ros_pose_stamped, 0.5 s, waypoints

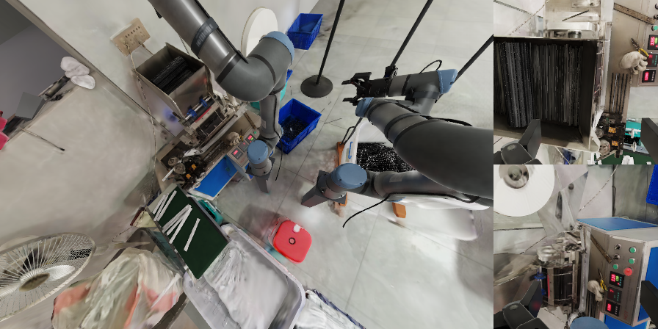R 390 -105 1001, 23 87 -44, -11 -42 -90, 88. L 224 600 1351, 8 25 -96, -28 -92 -26, 88. Camera -305 32 1575, 30 29 -91, 36 -92 -18
right_pose: {position: {x: 0.3897, y: -0.1054, z: 1.0009}, orientation: {x: -0.841, y: 0.110, z: -0.066, w: 0.525}}
right_gripper: {position: 0.0876}
left_pose: {position: {x: 0.2241, y: 0.5999, z: 1.3510}, orientation: {x: -0.980, y: 0.147, z: -0.021, w: 0.131}}
left_gripper: {position: 0.0876}

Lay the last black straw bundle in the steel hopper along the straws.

right_pose: {position: {x: 0.3897, y: -0.1054, z: 1.0010}, orientation: {x: -0.841, y: 0.109, z: -0.067, w: 0.525}}
right_gripper: {position: 0.0874}
left_pose: {position: {x: 0.2113, y: 0.5621, z: 1.3756}, orientation: {x: -0.979, y: 0.147, z: -0.023, w: 0.136}}
left_gripper: {position: 0.0873}
